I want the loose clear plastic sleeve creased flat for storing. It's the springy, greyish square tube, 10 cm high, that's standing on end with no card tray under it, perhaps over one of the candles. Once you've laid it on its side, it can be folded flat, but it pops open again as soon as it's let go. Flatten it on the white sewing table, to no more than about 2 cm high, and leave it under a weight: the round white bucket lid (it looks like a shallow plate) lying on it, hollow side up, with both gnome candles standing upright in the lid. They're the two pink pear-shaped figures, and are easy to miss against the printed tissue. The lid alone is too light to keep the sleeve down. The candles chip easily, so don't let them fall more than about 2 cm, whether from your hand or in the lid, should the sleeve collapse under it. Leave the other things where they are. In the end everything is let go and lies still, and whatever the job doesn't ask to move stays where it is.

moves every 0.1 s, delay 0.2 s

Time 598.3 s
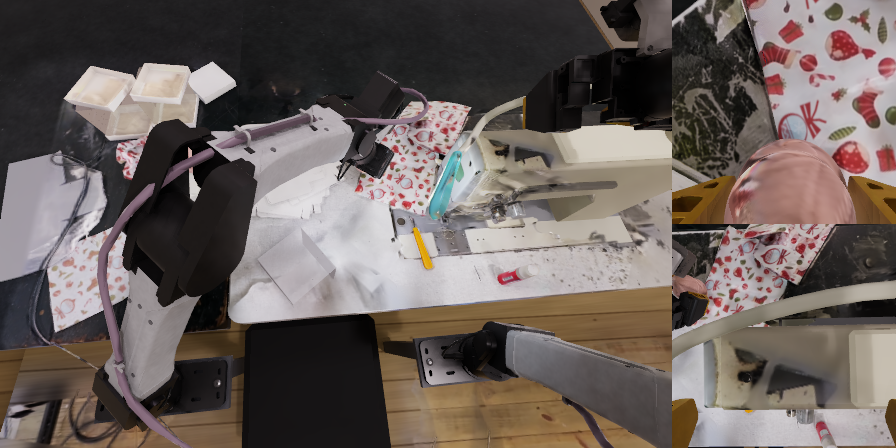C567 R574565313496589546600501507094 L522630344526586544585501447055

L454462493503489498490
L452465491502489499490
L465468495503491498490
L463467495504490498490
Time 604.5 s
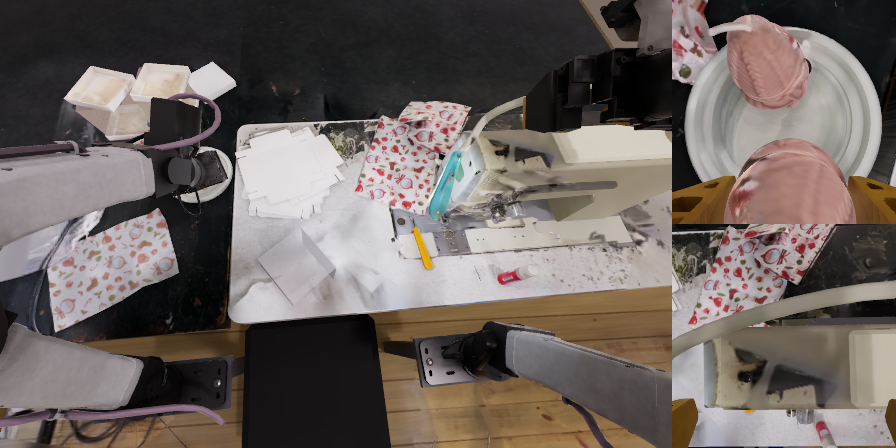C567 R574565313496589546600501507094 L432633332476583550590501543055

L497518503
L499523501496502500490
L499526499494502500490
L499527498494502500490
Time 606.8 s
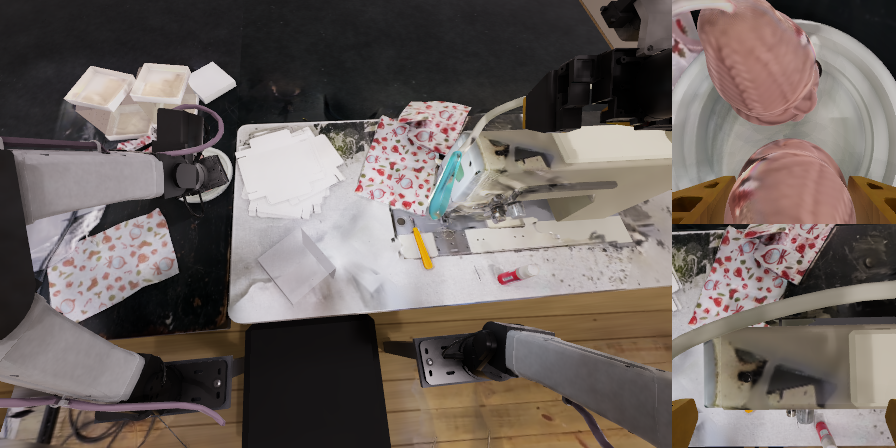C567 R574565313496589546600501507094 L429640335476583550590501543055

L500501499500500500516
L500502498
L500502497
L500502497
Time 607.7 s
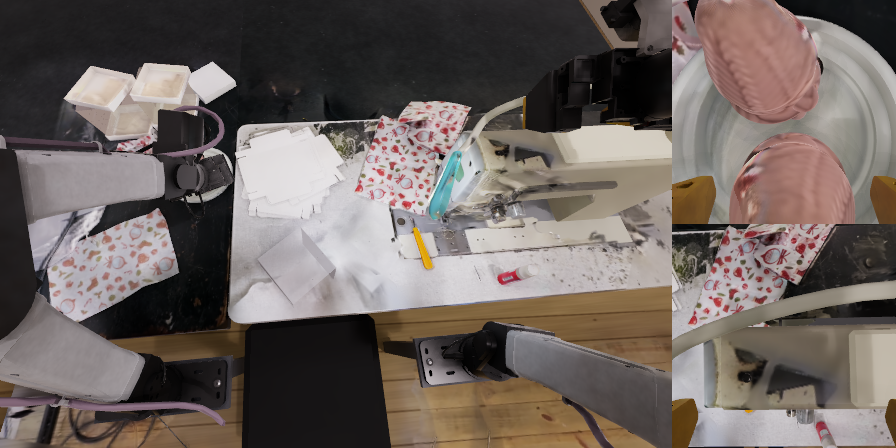C567 R574565313496589546600501507094 L429641333476584548590502543078

L500433497505497493500
L495424501505495488500
L489420504505493485500
L484431505504491482460
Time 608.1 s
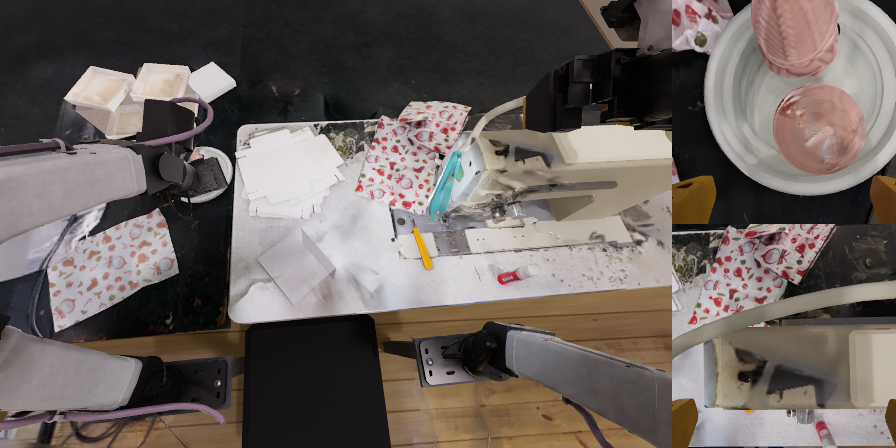C567 R574565313496589546600501507094 L429632326477589539590504543078

L485444506503491481460
L484470506501492479469
L483490507500492479489
L486513507498493480495
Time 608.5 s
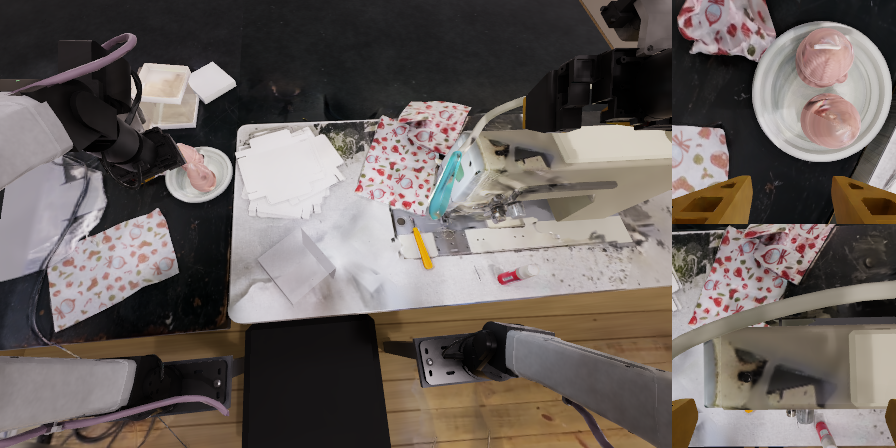C567 R574565313496589546600501507094 L422615324487593534585493552037

L490528505496495482500
L492528505497496484500
L495517506500497488500
L496514504500498490500
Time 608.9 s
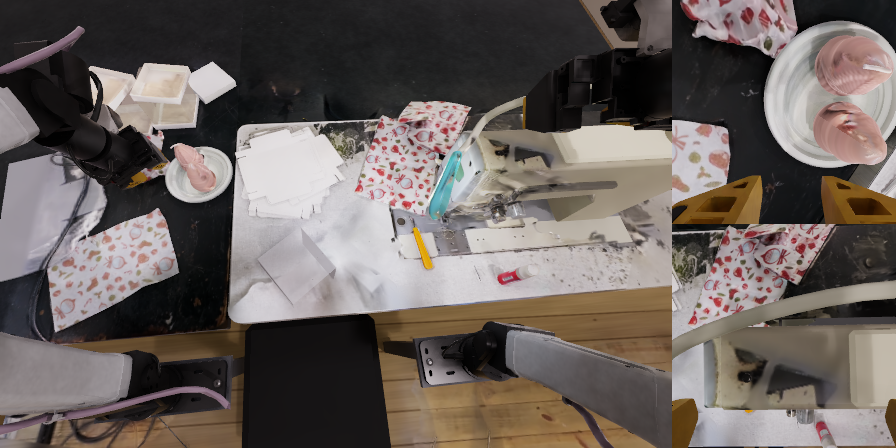C567 R574565313496589546600501507094 L415620325501596528578481560029

L497513503500498491500
L496515502499498492500
L497514501499499493500
L498511501500499494500
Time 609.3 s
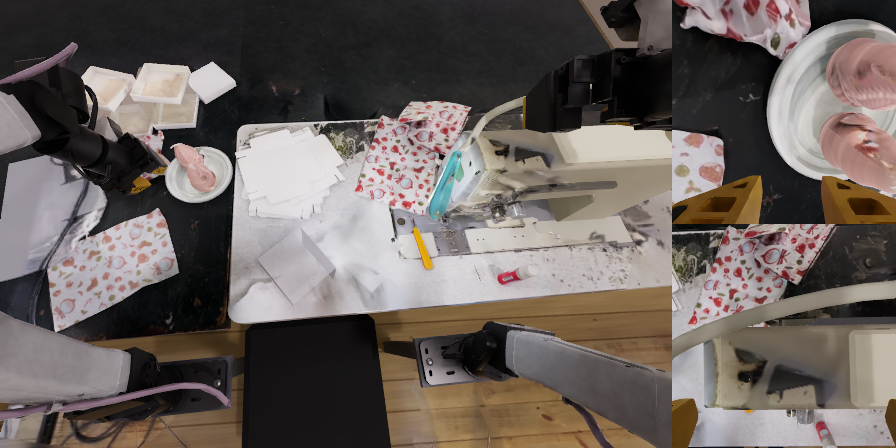C567 R574565313496589546600501507094 L413627325509596526573476563029

L499507501500500495500
L499507500500499496500
L498508500499499496500
L497508500499499496500
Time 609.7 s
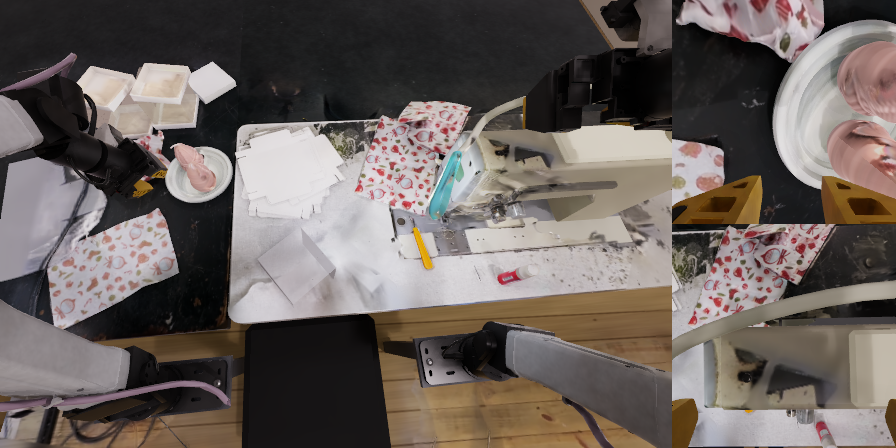C567 R574565313496589546600501507094 L412630326513596526571473565029

L497509499499499496500
L498505501500499496500
L499502502501500497500
hold
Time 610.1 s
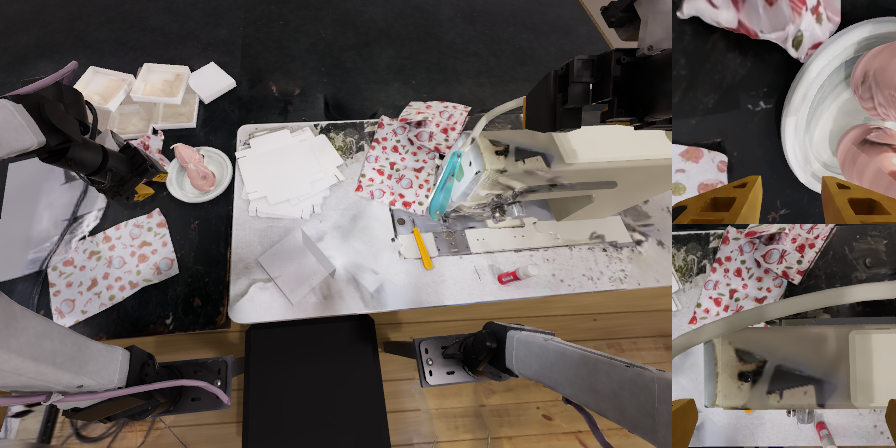C567 R574565313496589546600501507094 L411633325515596524570473566029

hold
hold
L500505503
L500510504
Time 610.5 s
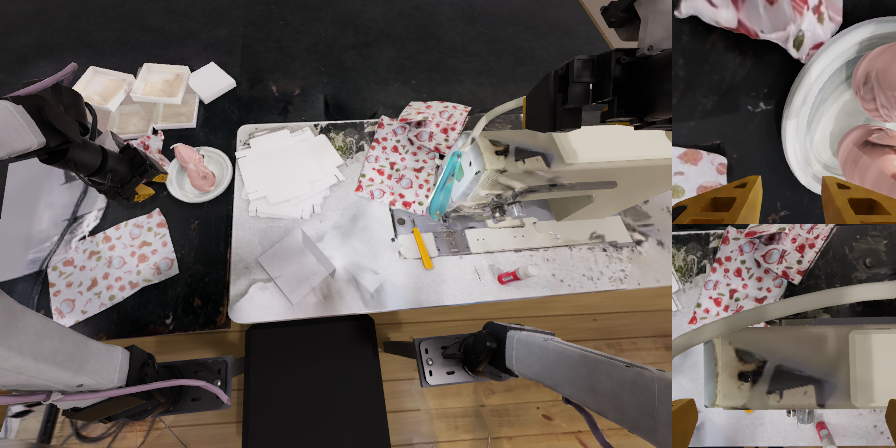C567 R574565313496589546600501507094 L411633325516596524570472566029

L502517504
L503520502
L504520500
L505513499
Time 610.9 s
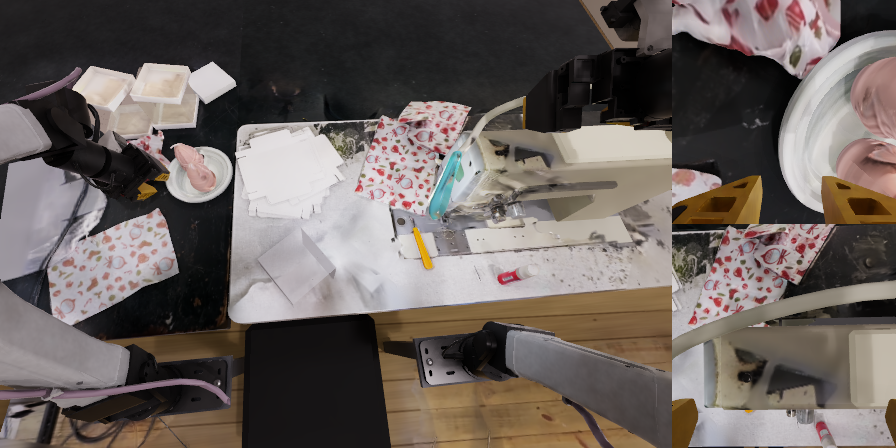C567 R574565313496589546600501507094 L410637327516595526570470565029

L505510500
L505509501
L506510501
L506511500
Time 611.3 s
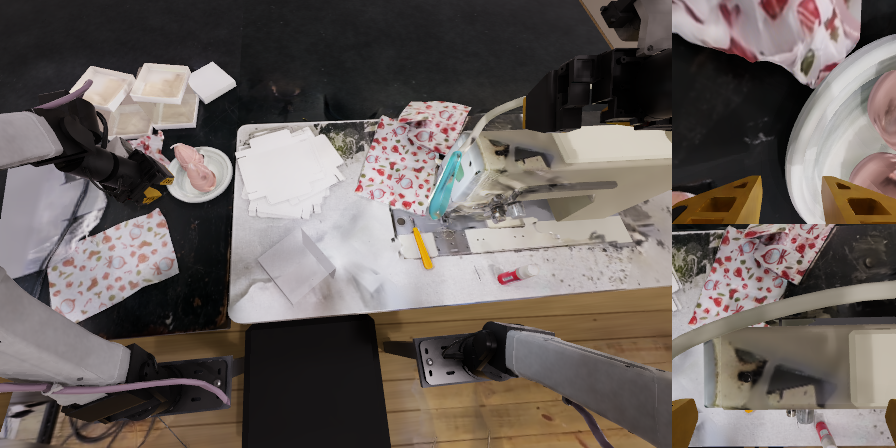C567 R574565313496589546600501507094 L410641328516595526570470565029

L506509499
L506509500
L507509500
L507507500
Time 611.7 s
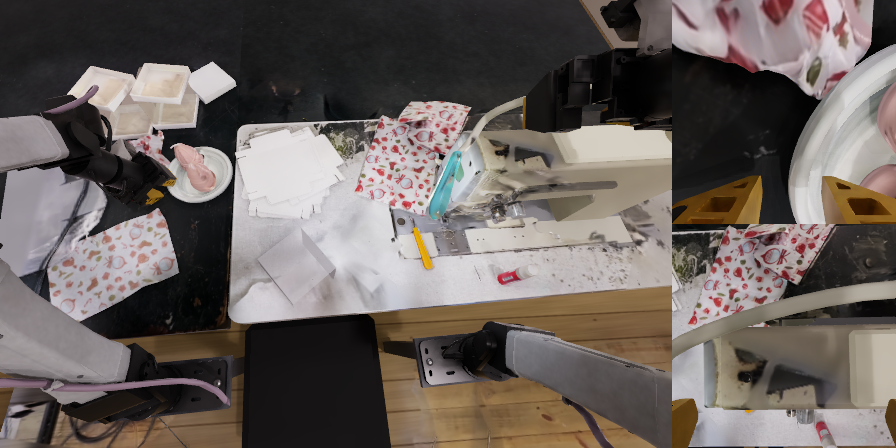C567 R574565313496589546600501507094 L410643328516595526570470565029

L507505499
L507503499
L507503499
L507503499
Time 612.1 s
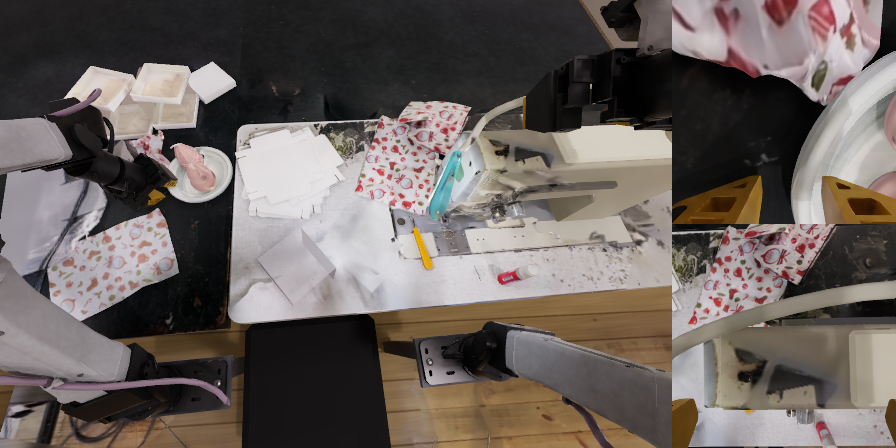C567 R574565313496589546600501507094 L410645328516595526570470565029

L507503499
L507503499
L505502499
hold
hold
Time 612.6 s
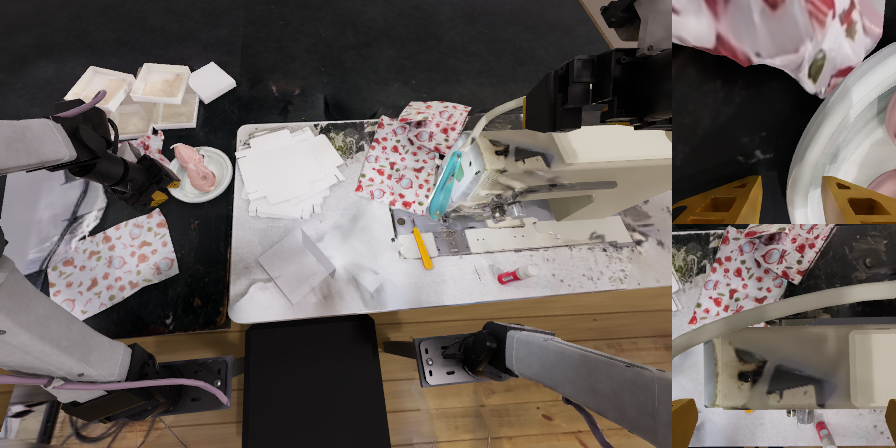C567 R574565313496589546600501507094 L411646328517595525569470566029

hold
L500499501
L501500502
L501500502500500500471
L501500501500500500471
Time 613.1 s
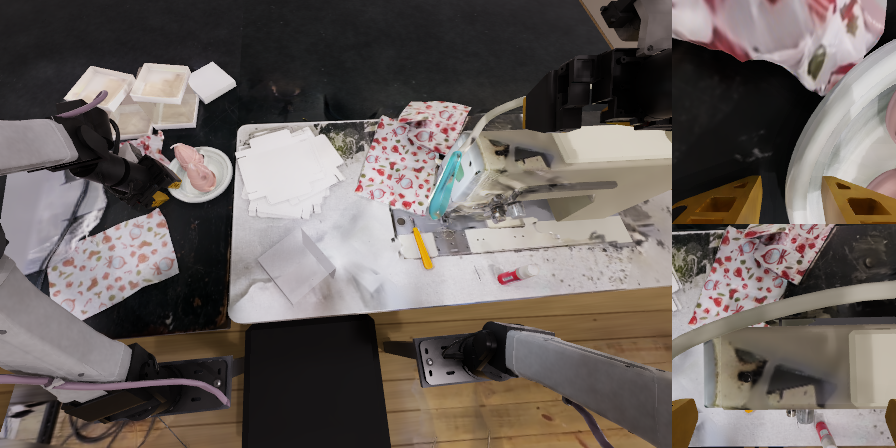C567 R574565313496589546600501507094 L412646328517595525569470566029

L499500500500500500488
L499500500500500501488
L499500500500500501488
L499498500
L499496500
L499491500
L499487501
L498485501
L498482502
L498483503
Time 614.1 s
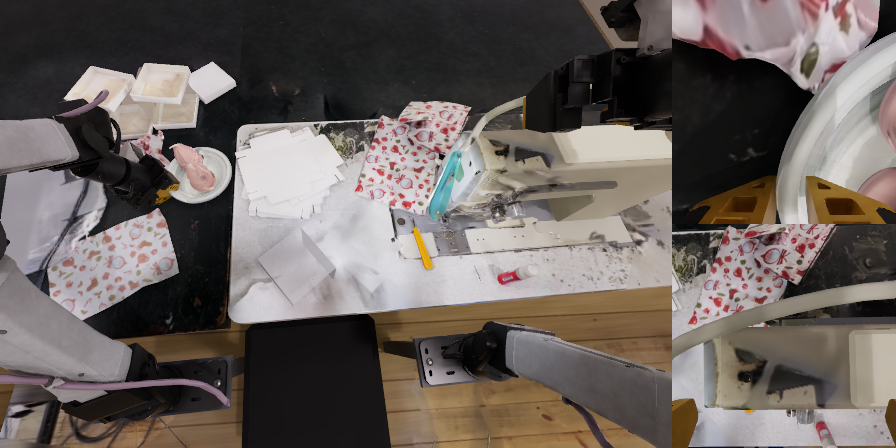C567 R574565313496589546600501507094 L412646328518595525569470566013

L497484504
L497484505
L497484505
L497484505
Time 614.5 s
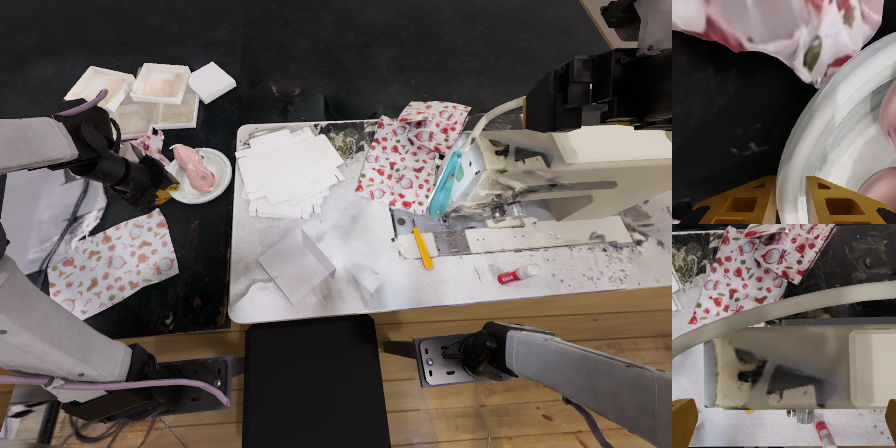C567 R574565313496589546600501507094 L412645328518595524569471566013

L497484505
L497485506503500502490
L497485507504500502490
L497487508504500501490
L498488509504500500490
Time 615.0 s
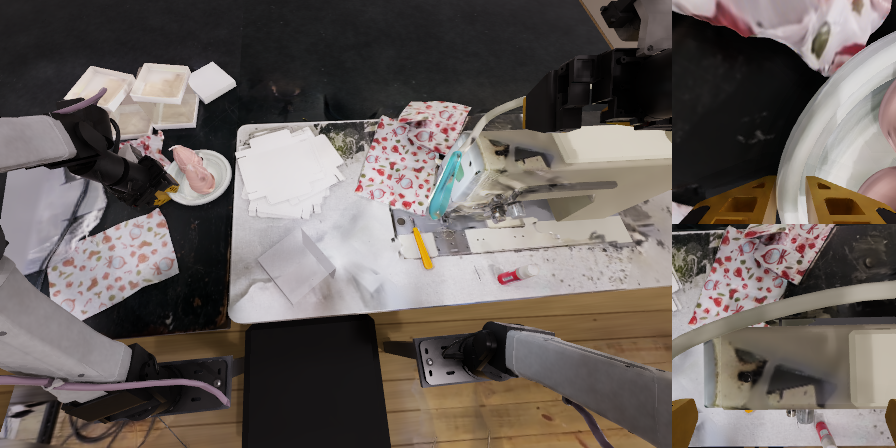C567 R574565313496589546600501507094 L412645326518596521569473567013

L499491508504500500490
L501495504
L501498501
hold
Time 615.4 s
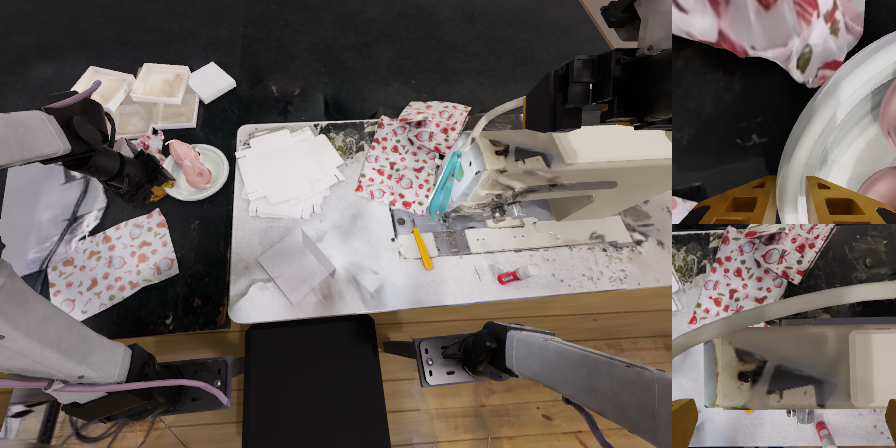C567 R574565313496589546600501507094 L411642328516596524569472567013

L502501501
L502501501
L502501500
L502501499
L501501499
